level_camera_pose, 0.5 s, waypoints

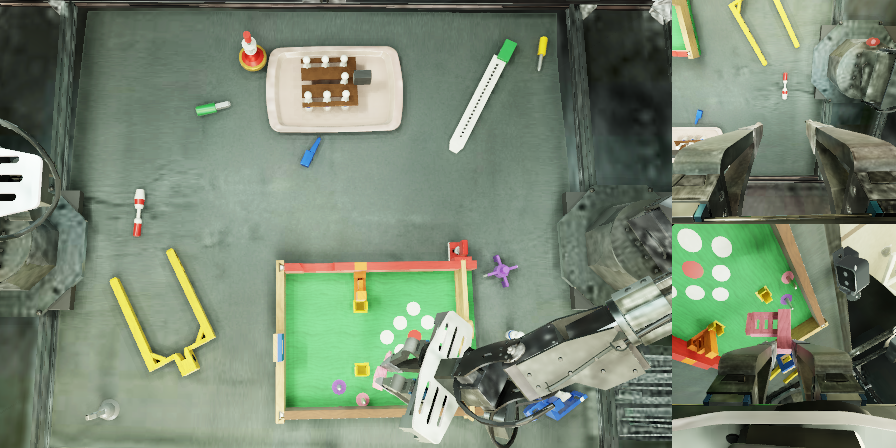R 76 727 -63, -54 84 -11, -39 -36 -85, 13. L -298 519 116, 0 100 0, -100 0 0, 36. Camera 858, 2 98 18, 100 -2 0
R519682234446584489461464415013 L426630279500600500400500500036

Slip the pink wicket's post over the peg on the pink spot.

R516685223441580498497495400000 L426630279500600500400500500037
